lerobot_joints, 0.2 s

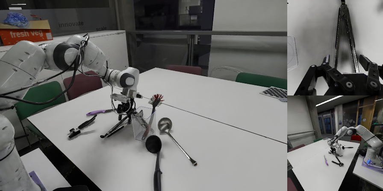R joints 11 50 -3 -83 5 111 4, 602 97 26, -38 -4 -92, -5 100 -2, 78. Camera 28 -656 639, 65 64 -42, 68 -73 -6
{"j1.pos": 11.1, "j2.pos": 50.0, "j3.pos": -3.0, "j4.pos": -83.1, "j5.pos": 4.6, "j6.pos": 110.5, "j7.pos": 3.7, "grip.pos": 89}

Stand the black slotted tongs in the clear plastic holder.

{"j1.pos": 10.7, "j2.pos": 50.5, "j3.pos": -2.8, "j4.pos": -82.9, "j5.pos": 5.0, "j6.pos": 111.6, "j7.pos": 2.6, "grip.pos": 42}
